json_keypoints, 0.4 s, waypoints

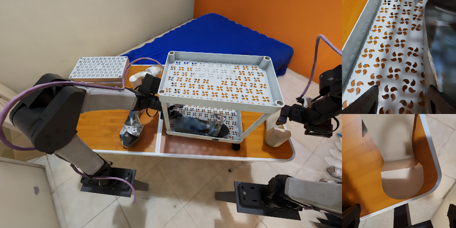R 232 -390 135, 5 -6 -100, -36 -93 4, 89. L 296 31 89, 11 -80 -59, -99 -12 -3, 49. Camera -28 11 620, 50 10 -86, 11 -99 -5
{"right": {"points": [225.4, -383.3, 254.6, 251.5, -339.8, 133.0, 212.0, -440.9, 136.9]}, "left": {"points": [283.1, 126.6, 159.4, 262.3, 26.5, 87.9, 330.4, 34.6, 89.6]}}

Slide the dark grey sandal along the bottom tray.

{"right": {"points": [225.5, -383.3, 254.5, 251.7, -339.3, 132.9, 211.8, -441.3, 136.8]}, "left": {"points": [279.0, 134.3, 163.5, 247.3, 36.2, 92.7, 317.7, 38.1, 93.5]}}
